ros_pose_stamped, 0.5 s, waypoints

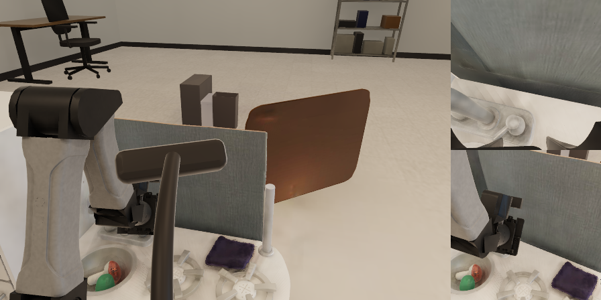R 383 77 55, 74 26 -62, 28 -96 -6, 56. Camera -190 -291 616, 86 23 -45, 25 -97 0
pose: {position: {x: 0.3828, y: 0.0774, z: 0.0547}, orientation: {x: -0.894, y: -0.113, z: -0.425, w: 0.089}}
gripper: {position: 0.0564}

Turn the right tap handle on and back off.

pose: {position: {x: 0.3883, y: 0.0834, z: 0.0430}, orientation: {x: -0.899, y: -0.110, z: -0.416, w: 0.085}}
gripper: {position: 0.0555}
